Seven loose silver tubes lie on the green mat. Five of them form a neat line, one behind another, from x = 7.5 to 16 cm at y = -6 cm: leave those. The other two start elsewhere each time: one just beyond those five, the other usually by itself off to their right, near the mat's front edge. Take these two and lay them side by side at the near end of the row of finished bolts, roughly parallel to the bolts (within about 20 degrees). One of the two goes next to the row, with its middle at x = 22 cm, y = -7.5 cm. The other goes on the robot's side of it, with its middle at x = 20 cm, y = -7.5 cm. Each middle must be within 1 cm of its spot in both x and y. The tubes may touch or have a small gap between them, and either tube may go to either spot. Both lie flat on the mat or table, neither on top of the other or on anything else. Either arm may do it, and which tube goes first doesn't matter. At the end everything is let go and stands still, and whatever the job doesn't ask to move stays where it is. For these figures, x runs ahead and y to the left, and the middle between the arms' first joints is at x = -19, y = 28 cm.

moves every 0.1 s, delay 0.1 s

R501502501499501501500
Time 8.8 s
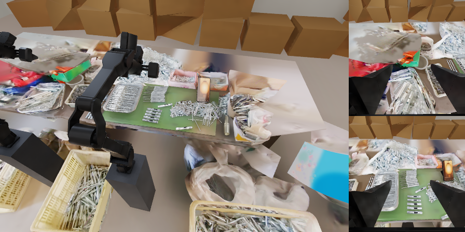C549 R463612418514566574598501481086 L313613452516566573597501478085

R505508505496504505500
R511517509492510510500
R516526513489515514500
R520534515486519516500
R525540514484523518500
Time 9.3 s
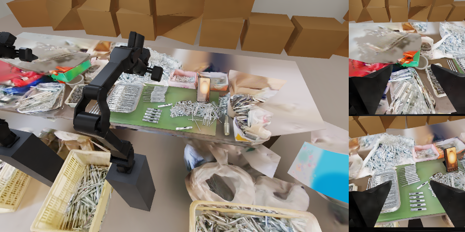C549 R467620422514576563593511466086 L313613452516566573597501478085

R527546512483526519500
R527550509482529519500
R527552506481530518500
R525552502481529516500
R523550499482528513500
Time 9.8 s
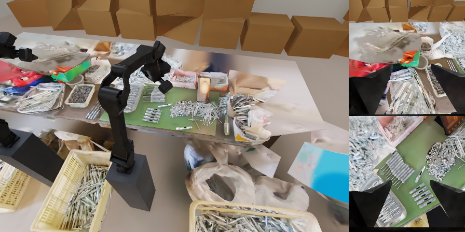C549 R482648426508596525556517419086 L313613452516566573597501478085

R520545497484526511500
R516538495486522509500
R511528495490516506500
R506516497494510503500
R502506500498504501500
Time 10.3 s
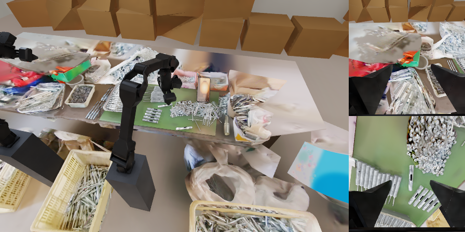C549 R489664423500600503525503403086 L313613452516566573597501478085

hold
hold
hold
hold
R500504501500500500460
R500508500500500500460
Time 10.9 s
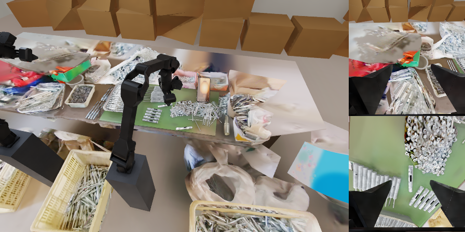C549 R489665423500600502523502403079 L313613452516566573597501478085

R499510499500499500460
R499509499500499500478
R500508500
R500507500
R500507500
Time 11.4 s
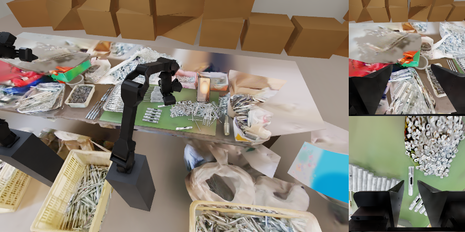C549 R489669423500600502524502403028 L313613452516566573597501478085

R500506499
R499506499
R499505500
R499505500
R500504500
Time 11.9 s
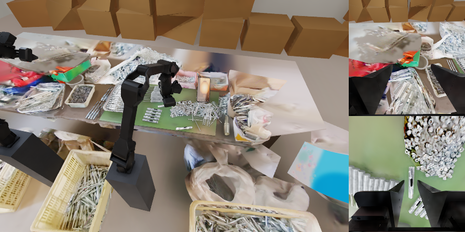C549 R488672423500600502524502403028 L313613452516566573597501478085

R500504500
R500505499
R500505500
R499506500
R501505500
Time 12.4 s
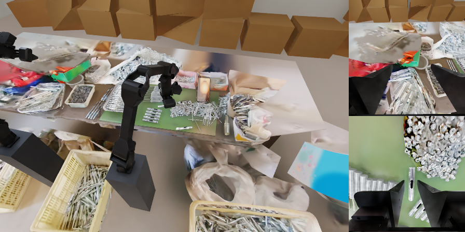C549 R488674423500600502524502403028 L313613452516566573597501478085

R500503500
R500503500
R500503499
R500503499499500501478
R500502499499500500478
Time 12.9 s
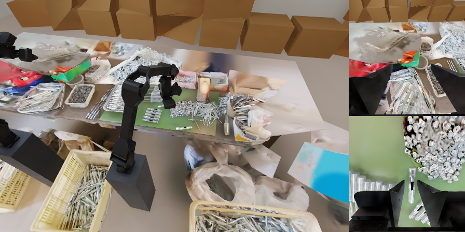C549 R488676423500600502524502403021 L313613452516566573597501478085

R500500501500500500492
hold
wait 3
R498498499
R496495499
R493490498
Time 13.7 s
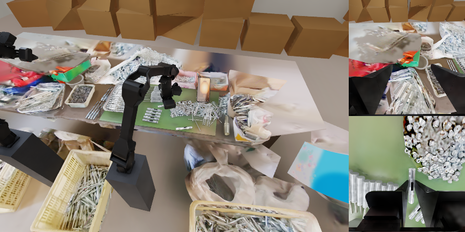C549 R488676423499600501524501403010 L313613452516566573597501478085

R490485497
R489483501499506500500
R489482504498512500500
R490485506497515500500
R490488506497515500500
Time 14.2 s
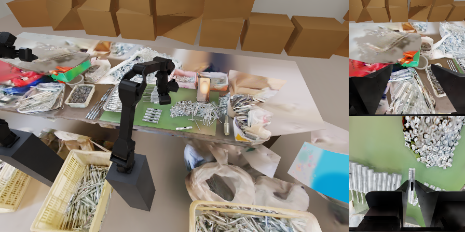C549 R483667424500600499512499401010 L313613452516566573597501478085

R493495504497511500500
R495499503498507500500
R497502502498505500500
R497501502499505500500
R496501503499506500500
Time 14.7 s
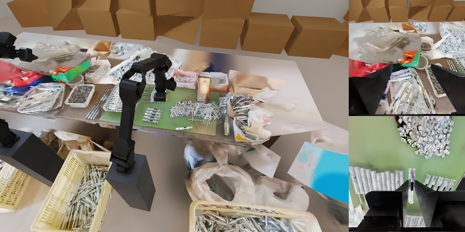C549 R480667425500600495498495400010 L313613452516566573597501478085

R497501502499505500500
R498500501
hold
hold
hold
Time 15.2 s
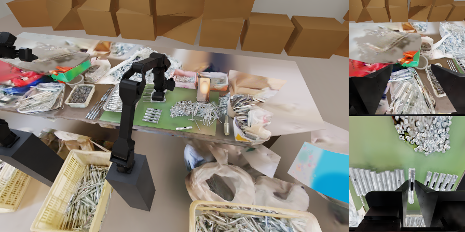C549 R479667426499600494493494400010 L313613452516566573597501478085

hold
R500504501
R501507500
R500509500
R500508500
R500507499
R500507499
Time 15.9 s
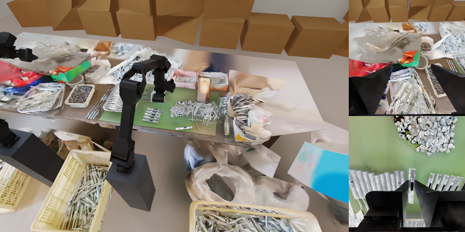C549 R479670426499600494493494400010 L313613452516566573597501478085

R501506500
R500506500
R500505500
R500505500
R500505500
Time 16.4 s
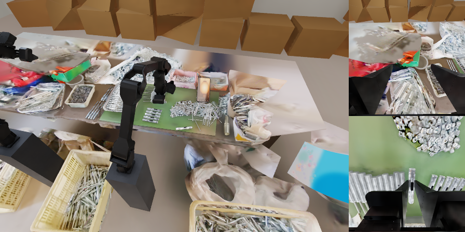C549 R480672426499600494493494400010 L313613452516566573597501478085

R500506499
R500505499
R500505499
R500505500
R500504499
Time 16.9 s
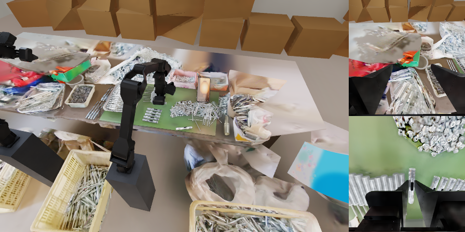C549 R480675426499600494493494400010 L313613452516566573597501478085

R500503499
R500503499
R500503499500500500508
R500502499500500500508
R499501500500500500506
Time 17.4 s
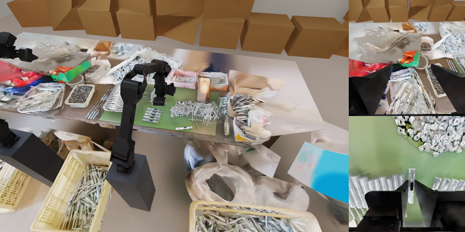C549 R480676426499600494493494400014 L313613452516566573597501478085

hold
hold
hold
R500498499
R500496499
R500490500
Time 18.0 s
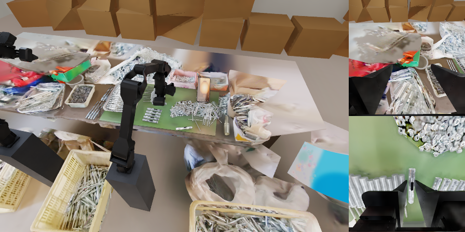C549 R480676426500600494493494400016 L313613452516566573597501478085

R500484500
R503481497501499500515
R507482492500498500515
R508483490500498500507
R508482490501498500500
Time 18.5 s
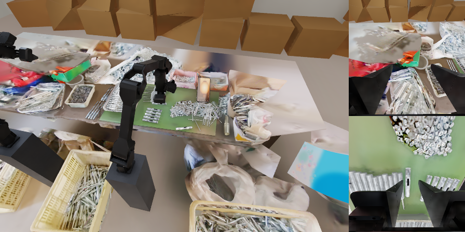C549 R481669424499600494494494400033 L313613452516566573597501478085

R505489495
R502496498
hold
hold
hold
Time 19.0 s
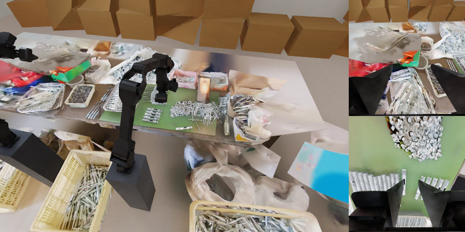C549 R483665422499600495496495400032 L313613452516566573597501478085

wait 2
R504499498
R514500491
R527501480501498500500
R537502469502496500500
R543502460502495500500
R544502454502495500500
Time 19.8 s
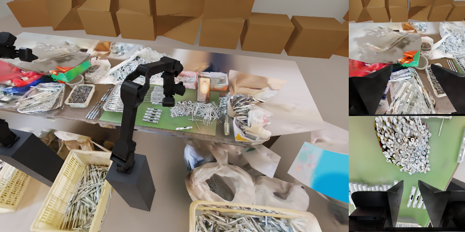C549 R496666411499600497500497400032 L313613452516566573597501478085

R541503449502495500500
R536504447502494499500
R529504449502495499500
R522504455502495499500
R515503465502497499500
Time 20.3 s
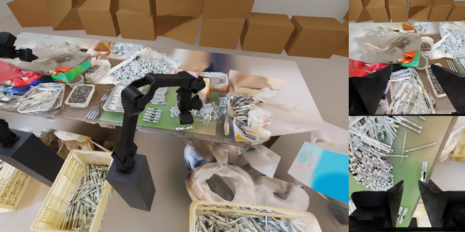C549 R512667388499600501507501400032 L313613452516566573597501478085

R508502479
R503500492
hold
hold
hold
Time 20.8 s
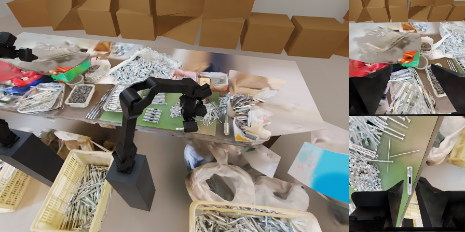C549 R515668380500600502509502400032 L313613452516566573597501478085

hold
R499503501
R499507500
R498508500
R498507500
R498507500
R499507500
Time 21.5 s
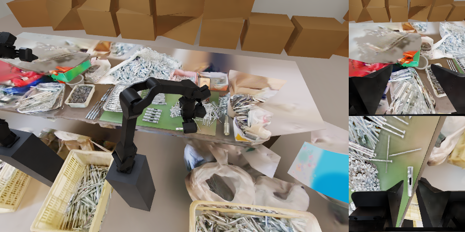C549 R515670380500600502510502400032 L313613452516566573597501478085

R499506501
R499505501
R499504500
R499504500
R500504500
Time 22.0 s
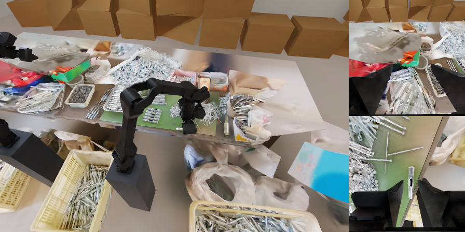C549 R514672381500600502510502400032 L313613452516566573597501478085

R500506500
R500506499
R499506500
R499505500
R500503500
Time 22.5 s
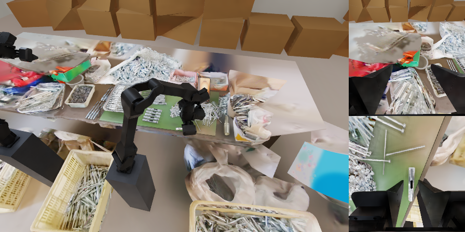C549 R514675381500600502510502400032 L313613452516566573597501478085

R499503500
R500504499
R500503499500499500474
R500502500500499500474
R500501500499500501488
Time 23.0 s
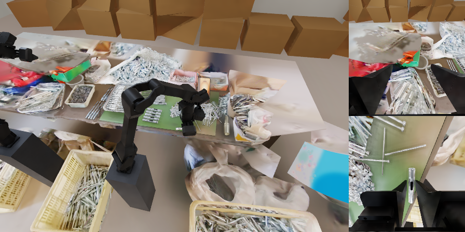C549 R514676381500600502510502401014 L313613452516566573597501478085

hold
hold
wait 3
R498498500
R496495499500500500504
R493490499
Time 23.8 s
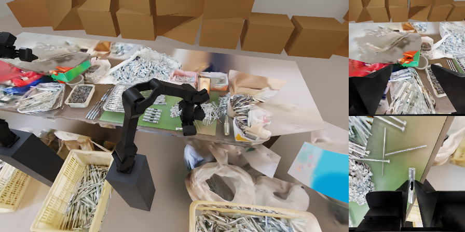C549 R514676381500600502510502401010 L313613452516566573597501478085

R490486498
R490483503500501500490
R491482507500502500490
R492482510500503500504
R492483509500504500500
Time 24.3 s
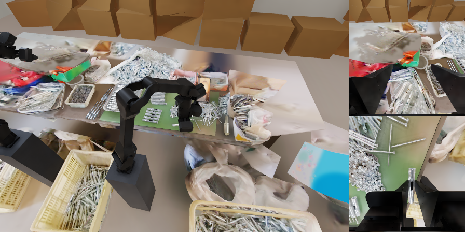C549 R510668382499600502509502400010 L313613452516566573597501478085

R495490505
R499496502
hold
R501499500500499500490
R500499500500500500504
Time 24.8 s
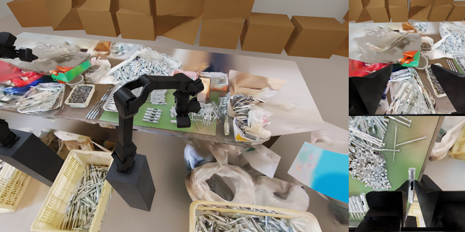C549 R508665384499600502506502400010 L313613452516566573597501478085

hold
hold
hold
R498500505
R492500517499502500500
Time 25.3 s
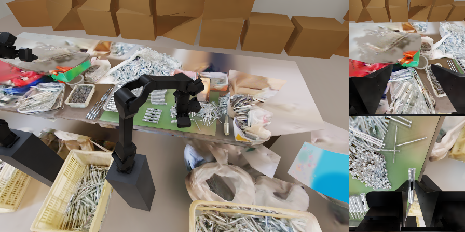C549 R508665385499600502506502400010 L313613452516566573597501478085

R484499534499504501490
R474500547498505501504
R465501553498506501500
R457503555497507501500
R453503552497507500500
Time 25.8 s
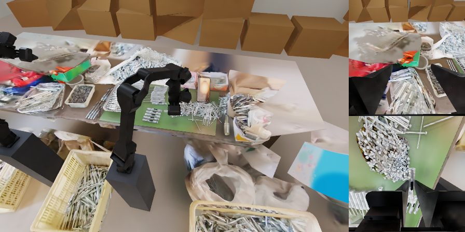C549 R494666407499600498497498400010 L313613452516566573597501478085

R454503544498507500500
R461502532499505500490
R475502519499503500504
R490501507
R498500502
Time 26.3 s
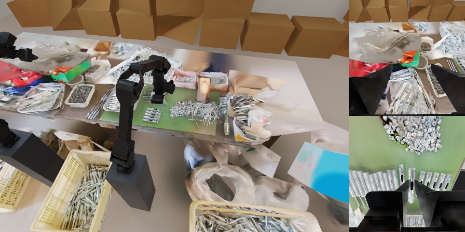C549 R478667421499600495490494401010 L313613452516566573597501478085

hold
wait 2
R500503500
R500507500
R500508500
R499508499
